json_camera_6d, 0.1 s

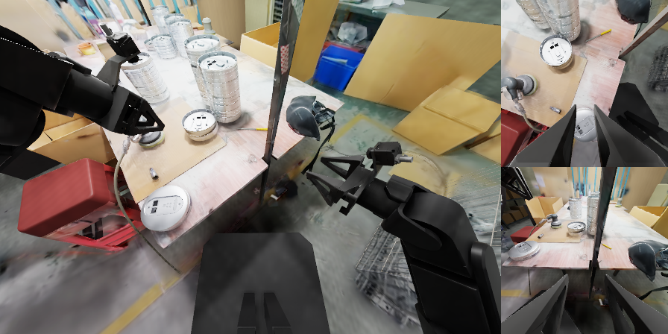R 154 3 316, -63 -45 63, 74 -58 33, 54. L -206 -92 298, 25 8 97, 87 41 -26, 27. Base. Camera 461, -1 -51 -86
{"right": {"position": [0.154, 0.003, 0.316], "rotation": [-0.220, -0.681, -0.699, 0.742, -0.582, 0.333], "gripper": 0.054}, "left": {"position": [-0.206, -0.092, 0.298], "rotation": [0.419, -0.908, -0.031, 0.874, 0.412, -0.257], "gripper": 0.027}, "base": [0.000, 0.000, 0.000]}

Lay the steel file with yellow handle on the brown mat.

{"right": {"position": [0.154, 0.003, 0.316], "rotation": [-0.219, -0.681, -0.699, 0.742, -0.581, 0.334], "gripper": 0.055}, "left": {"position": [-0.205, -0.092, 0.298], "rotation": [0.419, -0.908, -0.030, 0.874, 0.412, -0.258], "gripper": 0.028}, "base": [0.010, -0.002, -0.004]}
